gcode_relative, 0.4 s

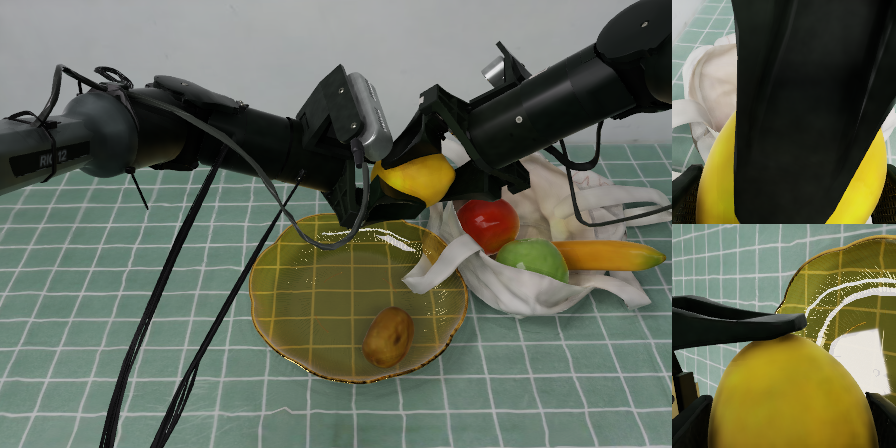R 422 -56 182, 21 70 -68, 3 -70 -72, 61. L 420 -42 174, 16 -87 -47, -99 -16 -6, 67. Camera 1 20 546, 70 1 -72, -1 -100 -2

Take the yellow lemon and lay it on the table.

T1 G91 G1 X0.3 Y-0.2 Z-0.1 A0.0 B0.0 C0.0 S78.3
T2 G91 G1 X-0.5 Y-0.4 Z0.1 A0.0 B0.0 C0.0 S61.0
